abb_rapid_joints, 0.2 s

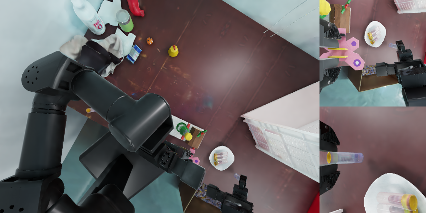R joints -70 -73 90 -122 54 15 79, 465 -376 89, 44 -40 -81, 68 73 1, 22. L joints -79 47 -60 -123 127 67 27, 326 -22 260, 8 -68 -73, -89 -38 25, 18. Camera 406 224 778, -4 -4 -100, 77 -63 0
T_ROB_R: MoveAbsJ [-69.6,-72.8,90.2,-122.5,54.1,14.5,79.1], vmax, fine, tool0;
T_ROB_R: g_MoveTo 21.9;
T_ROB_L: MoveAbsJ [-78.8,47.2,-59.5,-122.5,127.4,66.7,26.8], vmax, fine, tool0;
T_ROB_L: g_MoveTo 18.3;

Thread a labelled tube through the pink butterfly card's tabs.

T_ROB_R: MoveAbsJ [-72.3,-72.3,84.4,-128.1,39.6,20.7,83.6], vmax, fine, tool0;
T_ROB_R: g_MoveTo 10.8;
T_ROB_L: MoveAbsJ [-73.3,61.2,-61.0,-138.6,139.7,48.3,46.3], vmax, fine, tool0;
T_ROB_L: g_MoveTo 13.2;
